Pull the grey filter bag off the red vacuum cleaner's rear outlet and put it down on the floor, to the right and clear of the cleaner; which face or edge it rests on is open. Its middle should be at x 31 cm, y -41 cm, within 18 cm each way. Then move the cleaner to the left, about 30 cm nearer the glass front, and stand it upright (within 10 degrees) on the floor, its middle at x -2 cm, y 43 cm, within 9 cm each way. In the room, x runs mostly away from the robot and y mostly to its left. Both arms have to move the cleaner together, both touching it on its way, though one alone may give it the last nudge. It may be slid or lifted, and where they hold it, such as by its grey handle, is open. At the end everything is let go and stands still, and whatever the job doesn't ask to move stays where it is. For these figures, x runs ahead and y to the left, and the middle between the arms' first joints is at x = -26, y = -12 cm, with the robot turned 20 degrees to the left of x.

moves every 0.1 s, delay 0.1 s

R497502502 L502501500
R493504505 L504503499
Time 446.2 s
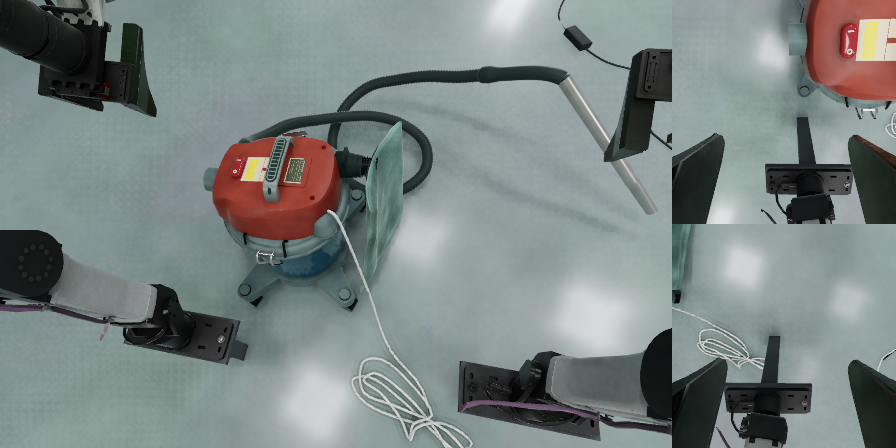C564 R587593319506590543598503481087 L413591354507588547598502480087

R485510511500502500500 L509506499499499500500
R479514516499503501500 L513508499
R472518522500505501500 L519509498499499500500
R469520527500507500500 L520511498
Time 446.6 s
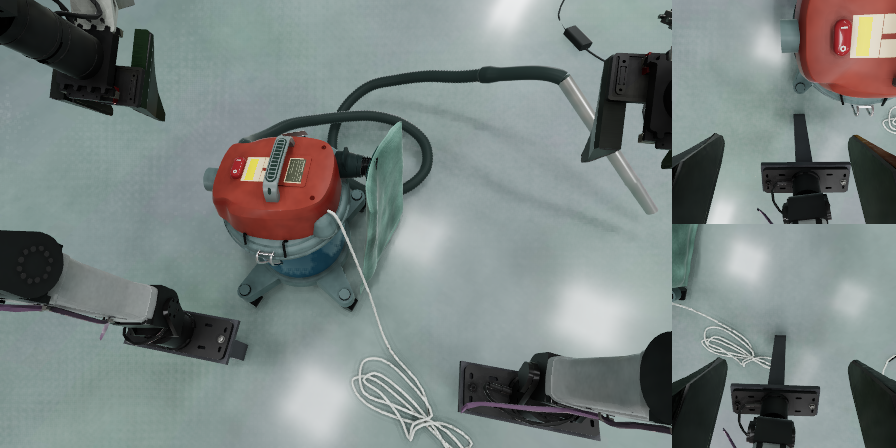C564 R580596322503591542598504483087 L417595354509590543598501478087

R463527533500509500494 L523512497500496501500
R459531538500510500494 L525513497500495501500
R458533540500512500494 L527511497501494501494
R457532542500512500500 L526511497501494500494
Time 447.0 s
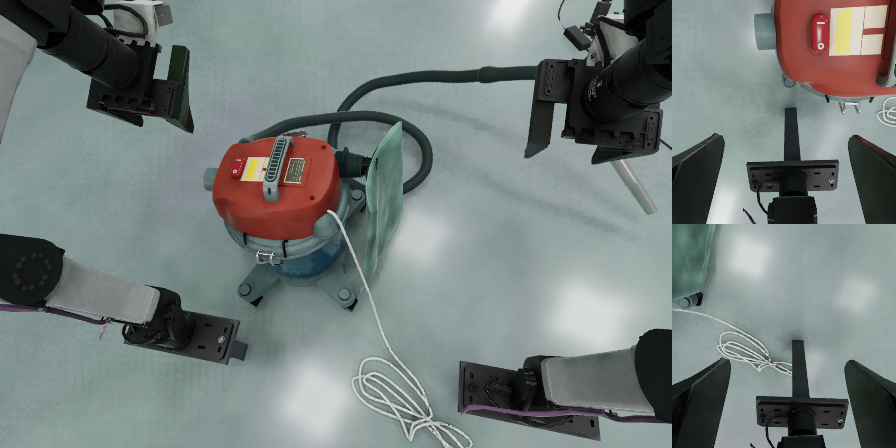C564 R565606332503592539598505481081 L426601353508592538597501477086

R457531542501513501500 L526512497501494500495
R457531542501513501500 L526514498501493500500
R456529542502513500495 L527515498500494500500
R455526544503512500495 L527516499500494501500
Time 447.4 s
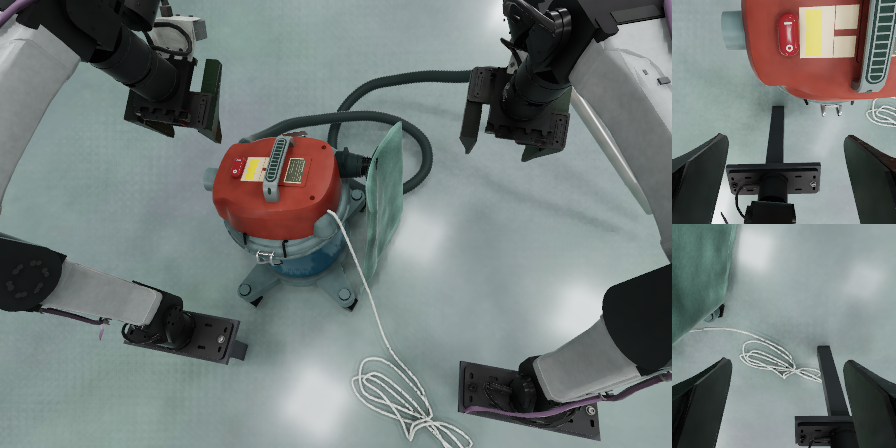C564 R550619343505594533597504474079 L436607351508593536598500478081

R454523545504511501494 L527517500499494501495
R454523544504511501500 L527521501498494501495
R454524543503511501500 L527523501497493501500
R453526541502511500500 L528523500498494502500
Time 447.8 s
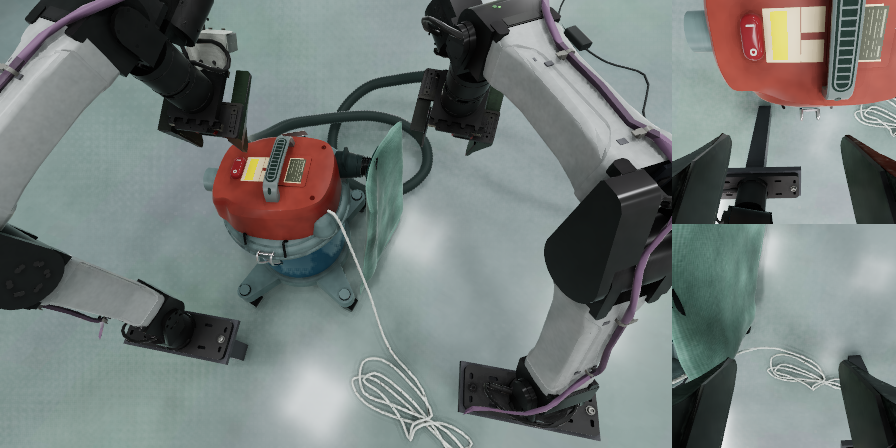C564 R533628357505594533595506468073 L446612350508594534598500479077

R456525537502510500500 L527520501498494502500
R461524530500509499500 L525519501498494502500
R471520521499508499495 L519516501499494501500
R478517515498508498495 L515513501499495501500
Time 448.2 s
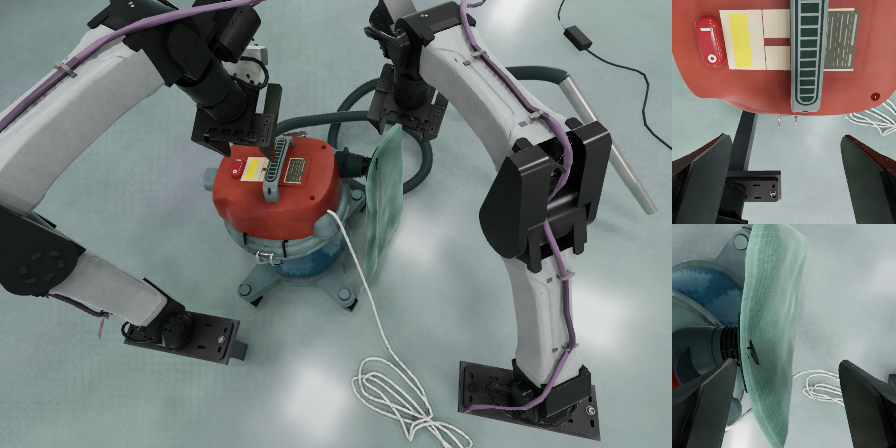C564 R517637371504593537592511463072 L455618349506595531598499481077

R487514505496507497500 L510510501500496501500
R492512501495505496500 L507509501500496502500
R499509494495504496500 L504507501500497502500
R504508489494503495500 L500505501500497503500
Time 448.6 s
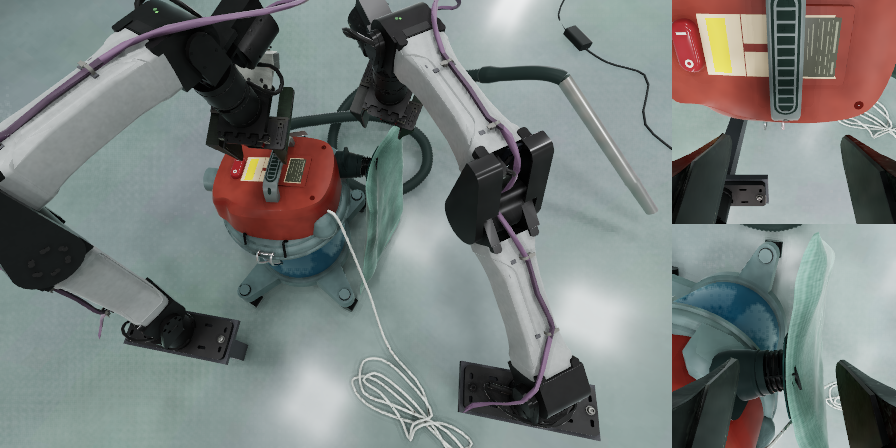C564 R512639376504592538591513460069 L459620349507595531599498483077

R507506486494502495500 L498505501500498503500
R506505489495502495500 L498504500500498503500
R505505492497502496500 L498504500500498502500
R504505493497502496500 L498504500
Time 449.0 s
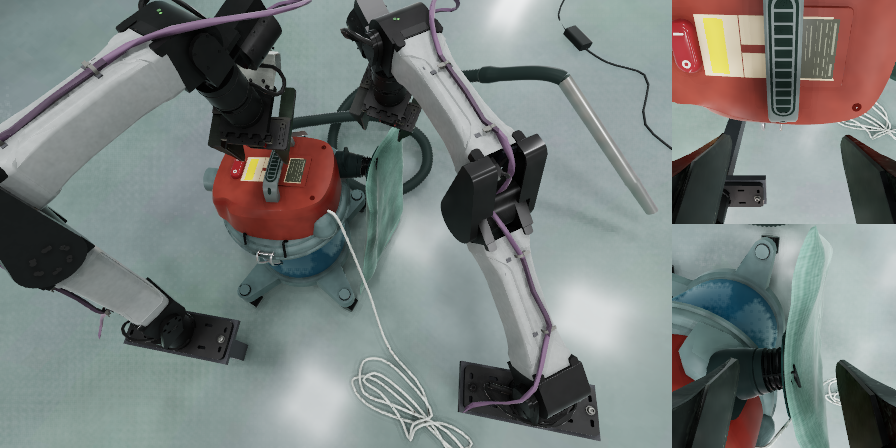C564 R512640375505593536591511459069 L459620349507595531599499483077

R504506493497502496500 L498504500
R504503493497501496500 L498504500500498503500
R504503494498501496500 L498503500500498503500
R504503494498501496500 L498503499
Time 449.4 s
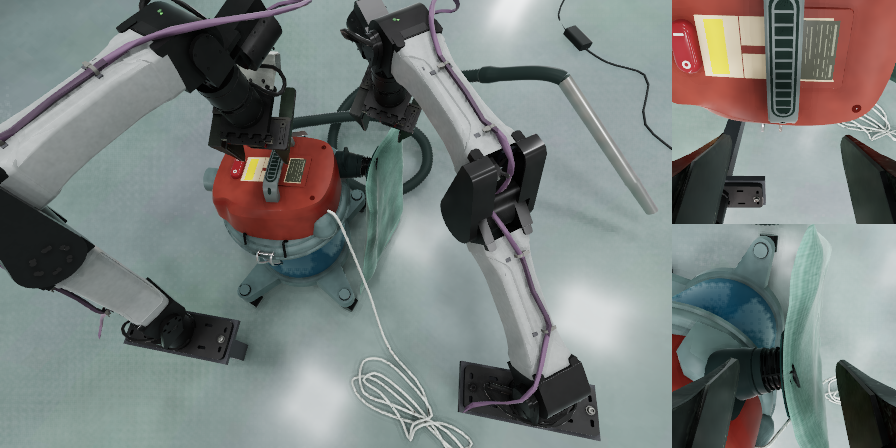C564 R512640375505593536590511459069 L459620349506595531599499484077

R504504494498501496500 L498503499
R504505493497501496500 L498503499
R504505492497501496500 L498503499
R504504493497501496500 L498503499
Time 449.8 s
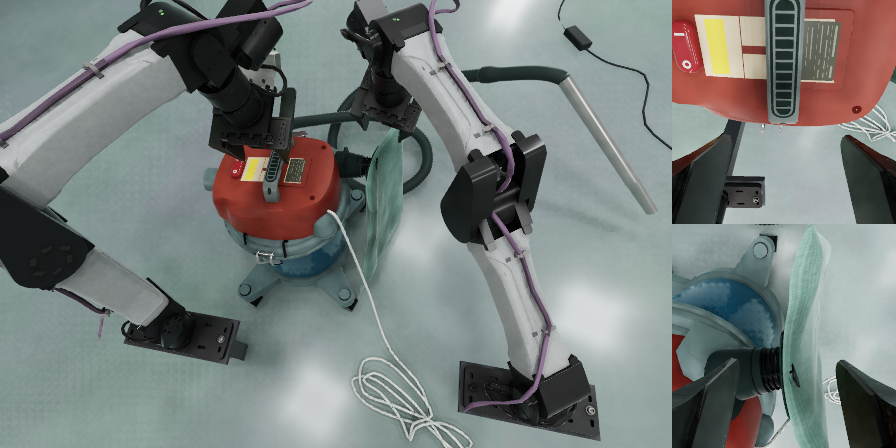C564 R512640374505593535590511459069 L459620349506595531599499485077

R504504493497501496500 L498503499
R504503493498501496500 L498502499
R503503494498501496500 L498502499
R504503494498501496500
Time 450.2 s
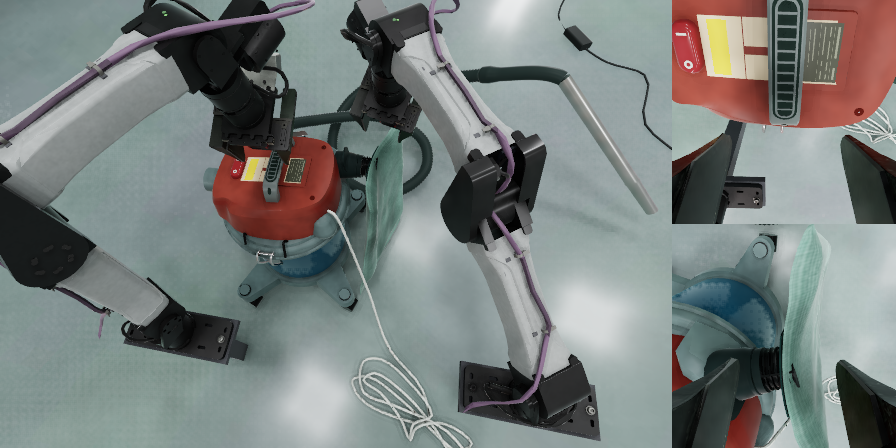C564 R513641374505594535590510459069 L458621349504595531599501485077

R504502494498501496500
R503501494498501496500
R503501495498501496500
R503501495499501497500
R504505493497501496500
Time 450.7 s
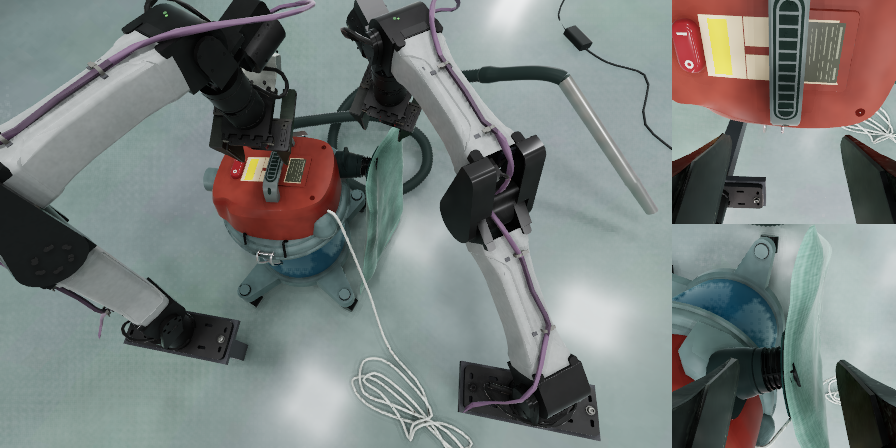C564 R512639375505593536590511459069 L458621349504595531599501485077

R504507492497501496500
R503498495499501497500
R503498495499501497500
R503497496500501497500
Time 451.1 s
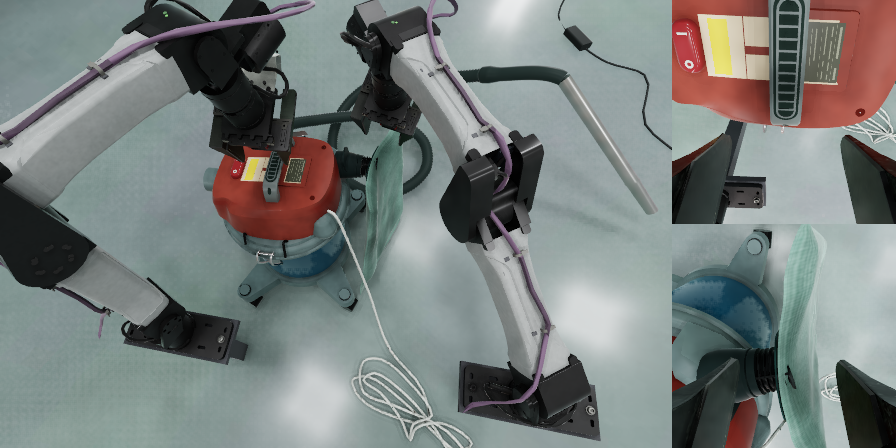C564 R513642374506594533591509458069 L458621349504595531599501485077

R502497497
R503501498500501497500 L500503500
R504504498500501497500 L500507501
R505513501500501497500 L500515504
R506519505 L502520508
R506519512503502499500 L504527513502501498500
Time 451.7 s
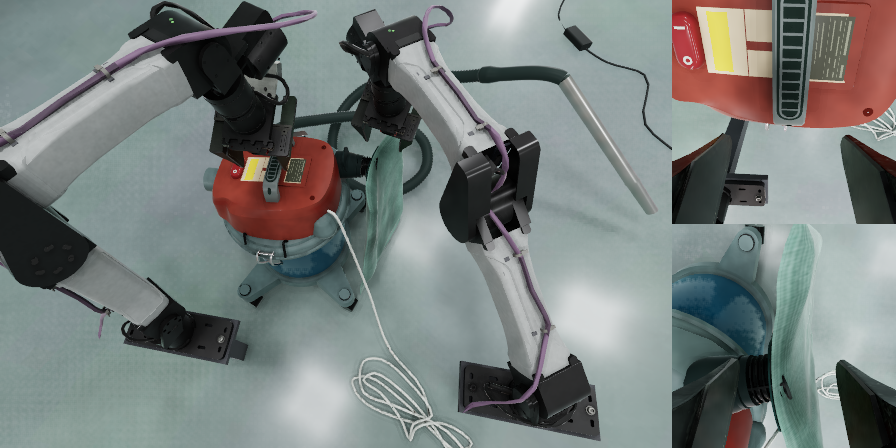C564 R513649372508596528591504458069 L457625348501596528599503485077

R506518518505502500500 L507531518503502497500
R506518519506501500500 L508530519504502497500
R509522517504501499500 L508527521504502496500
R509520513503501498500 L506518520505502496500
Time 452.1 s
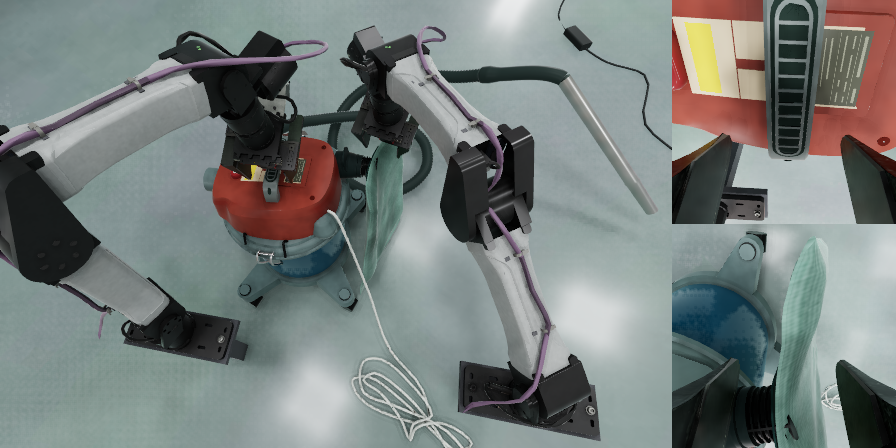C564 R513657376508595531590507457069 L458636349500596527599504485077

R508515512 L505511519505502496500
R507512506501500498460 L505503515504502496460
R507509502499500497460 L504498512503501496460
R512507498498500497460 L502496510503501497460
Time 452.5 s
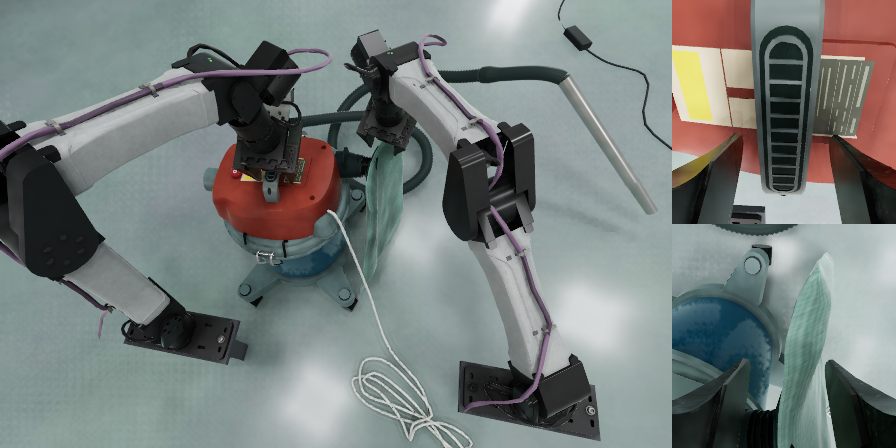C564 R516658378509594532590506457031 L459639351502596529599503485037

R507504500501500500469 L501494509502501497463
R513503495500500500472 L502495509502501497470
R519501491500499500473 L502494509502501497474
R525499487499499500472 L502494509502501497474
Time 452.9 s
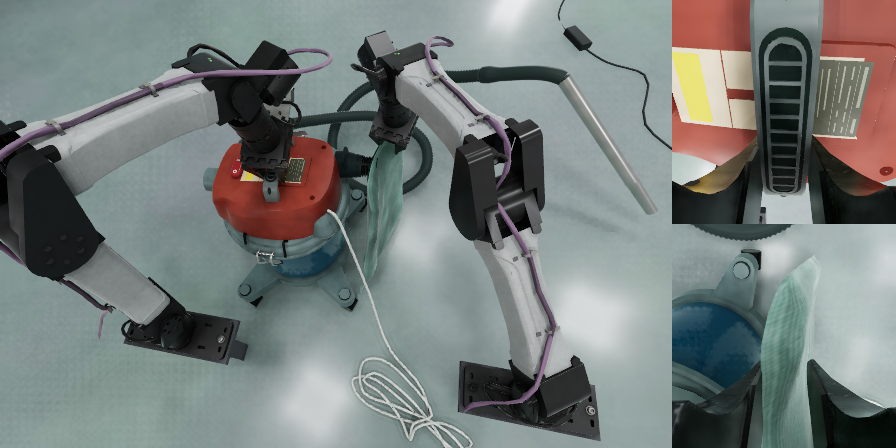C564 R519658378509593535590507456027 L459639351502596529599503484028

R528497485 L502495509502501497474
R536494485497499499490 L502495509502500497490
R542491486496499498490 L501495509503500497490
R537491487495499497490 L500495509503499498490
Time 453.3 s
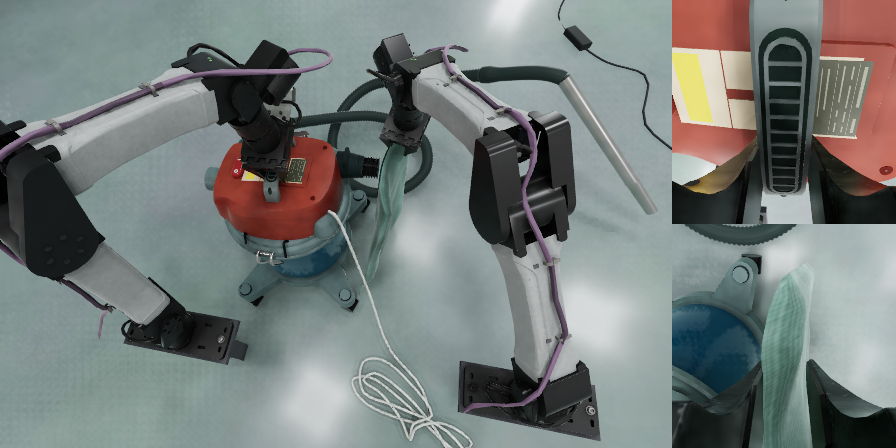C564 R526658375508594535590509456024 L460639351503596528598502482028

R530488499498499498476 L498494510503499498490
R522486508500498498476 L498494509503499498490
R519485511500498499477 L498495509503499498490
R516484512 L498495509503499498490
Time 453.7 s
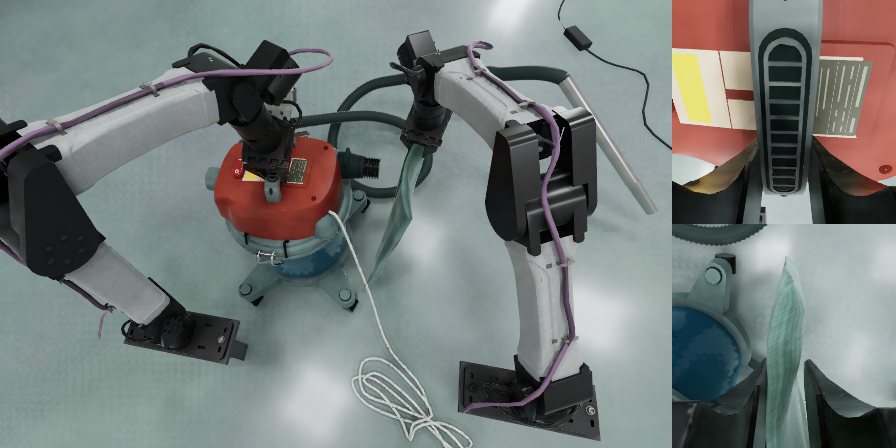C564 R533656377508593535589509455023 L460639351503596528598502482028

R512493506498498499490 L498494509503499498490
R510503499495497498490 L498494509503499498490
R508507496493497498490 L498494510503499498490
R507505498494498499490 L498495509503499498490
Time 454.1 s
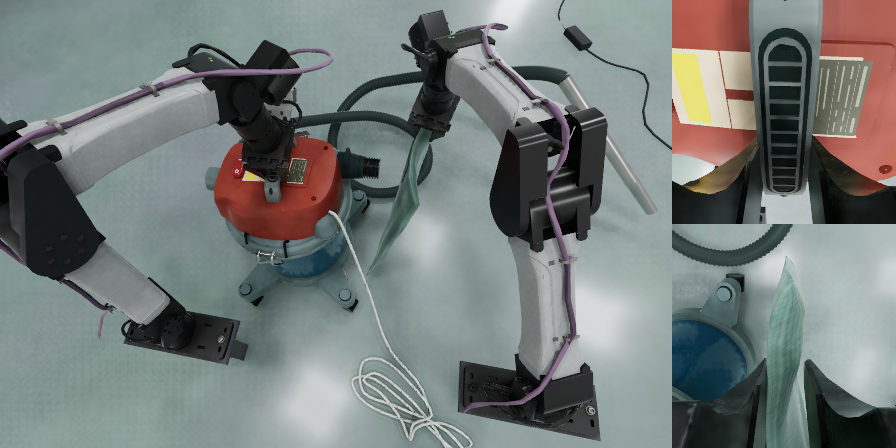C564 R536653380509592537589509456023 L460639351503596528598502482028

R508502501496499500490 L498495509503499498490
R509500501496499500490 L498494510503499498490
R508501500496499500490 L498495510503499498490
R505502498495498499490 L498495509503499498490
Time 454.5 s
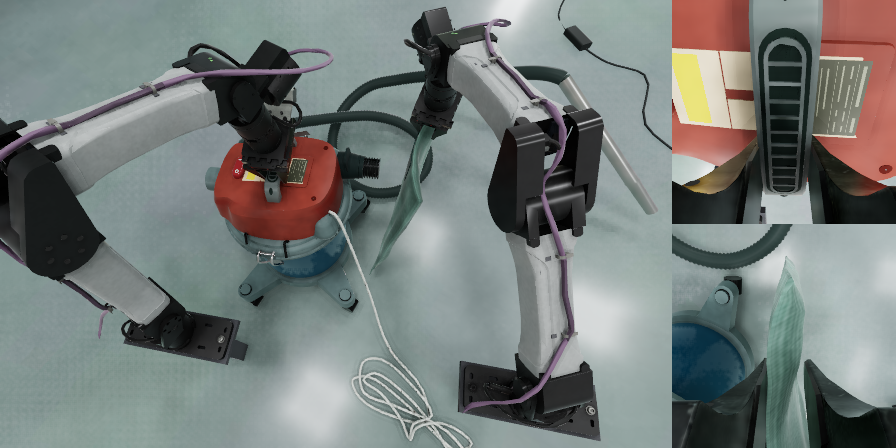C564 R538652383509592538589510456023 L460639351503596528598502482028

R503504494495498499490 L498495509503499498490
R502504493495498499490 L498495509503499498490
R502504493495498500490 L498494509503499498490
R502504493495498500490 L498494509503499498490
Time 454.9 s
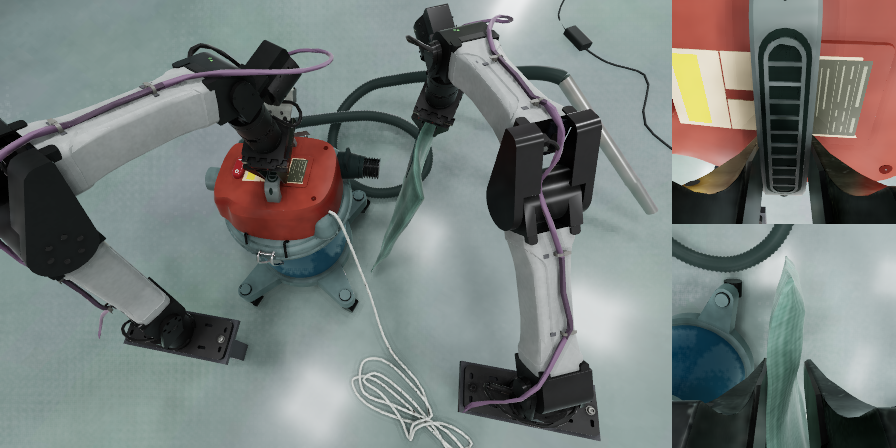C564 R538652383509592537589509456023 L460639351503596528598502482028

R502504493495498500490 L499495509503499498490
R502504494496499500490 L499495509503499498490
R502504494496499500490 L498495509503499498490
R502504495496499500490 L498495509503499498490
R502504495496499500490 L499495509503499498490
R502504495496499500490 L499495509503499498490
R502504495496499500490 L499494509503499498490
R502504495496499500490 L499495509503499498490
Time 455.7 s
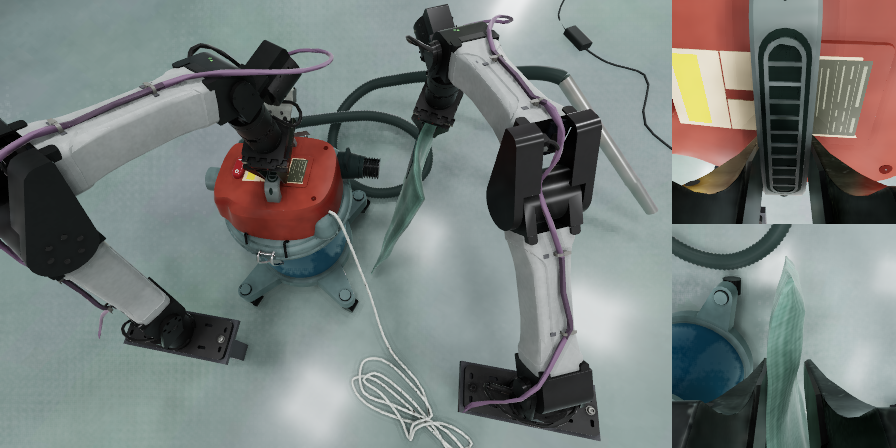C564 R538652383509593536590509456023 L460639351503596528598502482028

R502503495496499499490 L499494509503499498490
R502502496 L498495509503499498490
R502500497 L499495509503499498490
R501499498 L499495509503499498490
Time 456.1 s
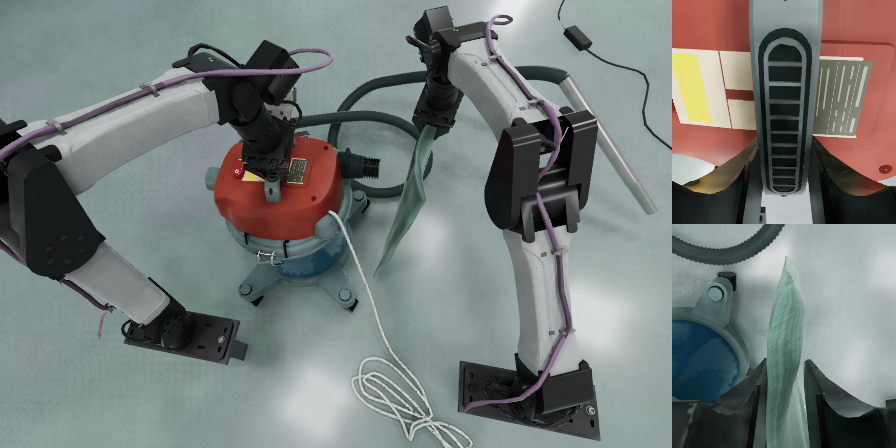C564 R538653382509594534590507457023 L460639351503596528598502482028

L499495509503499498490
L499495509503499498490
L498495509503499498490
L499495509503499498490
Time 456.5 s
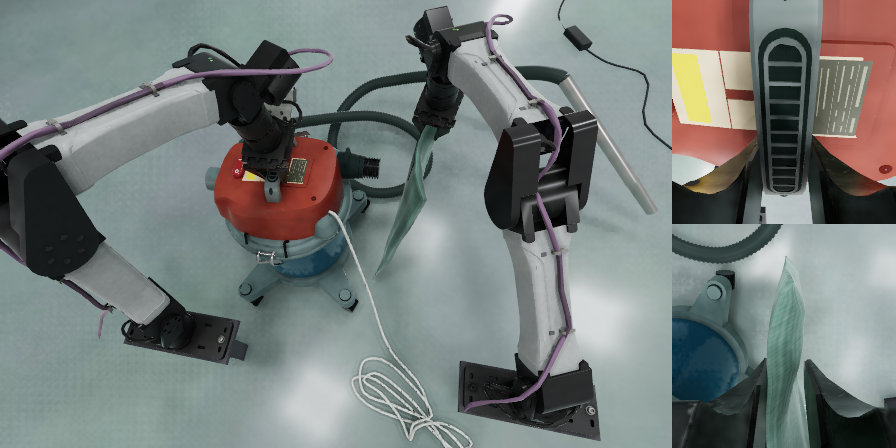C564 R538653382509594533590507457023 L460639351504596528598502482028

R508500496500501500490 L499495509503499498490
R515500493500503500490 L499495509503499499490
R534499483500507500490 L499495509503499499490
R547489479502510499490 L499495509503499499490
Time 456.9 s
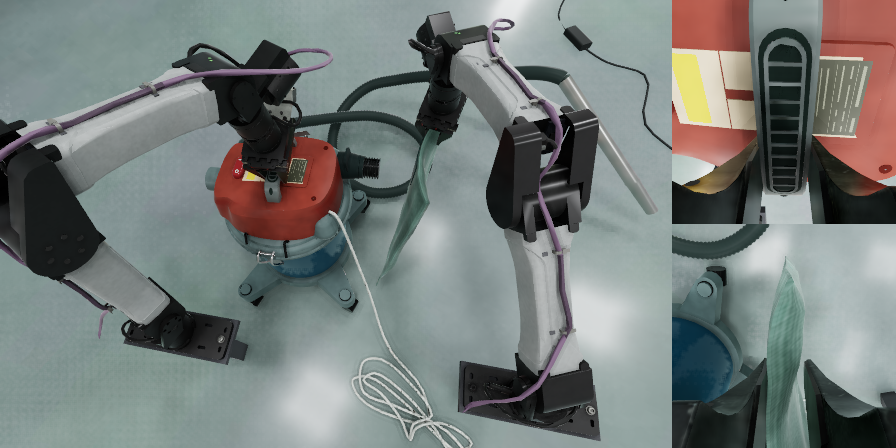C564 R543658378511596526589503454024 L460639351504596528598501482028

R563476476506513499490 L499495509503499499490
R573475475507515498490 L499495509503499499490
R578475474508516497490 L499495509503499499490
R578475474508515497490 L499495509503499499490
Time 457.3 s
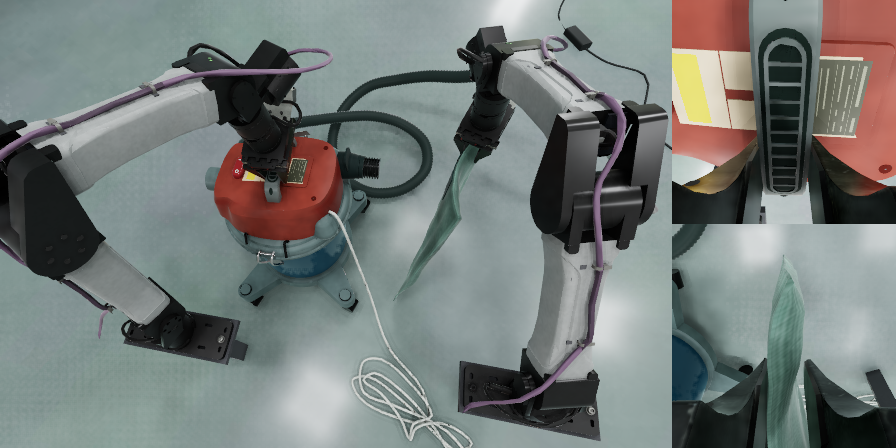C564 R565656366515597521580501440023 L460639351504596528598501482028

R577478473509514497490 L499495509503499499490
R577482472509513498490 L499495509503499499490
R576489471513511501490 L499495509503499499490
R574494472517508505490 L499495509503499499490
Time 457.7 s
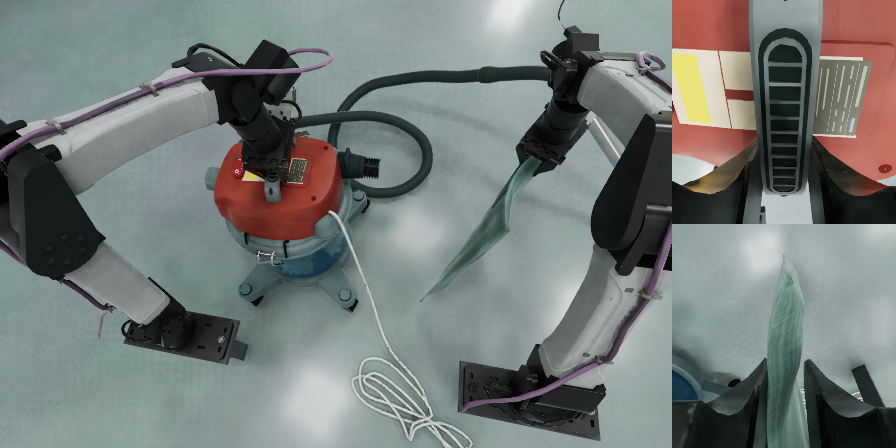C564 R593655354519596520567502426023 L460639351504596527598501482028

R572500474522505509490 L499495509503499499490
R570503479527502512490 L499495509503499499490
R567507484531500513490 L499495509503499499490
R563509487533499513490 L499495509503499499490
